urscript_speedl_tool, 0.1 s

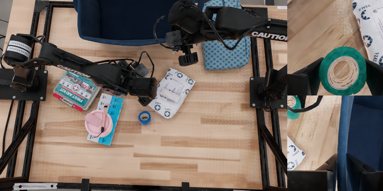R 93 792 412, -47 83 29, -21 -42 88, 11. L -9 935 312, 38 85 37, 67 2 -74, 50. Camera 1002, 0 96 27, 100 0 0

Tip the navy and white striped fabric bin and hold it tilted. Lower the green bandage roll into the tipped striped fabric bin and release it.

speedl(in_tool([0.001, -0.025, 0.002, -0.10, -0.02, -0.06]), a=5) # right
rq_move(255) # right
speedl(in_tool([-0.009, 0.013, -0.018, 0.00, 0.00, 0.00]), a=5) # left
rq_move(226) # left
